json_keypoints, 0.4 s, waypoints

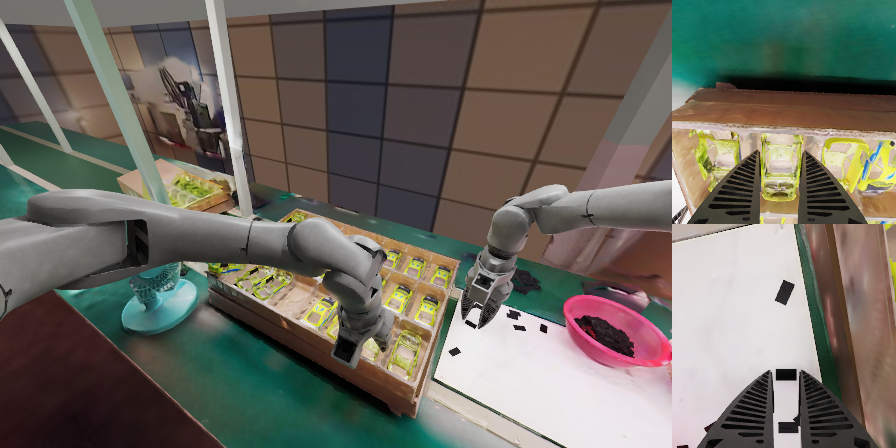R 541 -358 28, 0 0 -100, 69 73 0, 34. L 436 -55 88, 30 -16 -94, 48 88 0, 54. Base. Camera 48 24 670, 84 0 -54, 0 -100 -1
{"right": {"points": [541.6, -357.7, 148.3, 522.5, -377.3, 28.4, 559.4, -338.4, 28.2]}, "left": {"points": [399.3, -35.6, 201.1, 453.4, -22.8, 88.5, 417.8, -87.7, 88.4]}, "base": [0.0, 0.0, 0.000]}

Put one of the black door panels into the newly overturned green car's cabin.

{"right": {"points": [542.0, -358.0, 140.7, 523.2, -377.3, 20.8, 559.9, -338.7, 20.6]}, "left": {"points": [399.4, -35.5, 201.2, 452.4, -24.6, 88.6, 419.1, -85.6, 88.5]}, "base": [-0.1, 0.0, 0.000]}
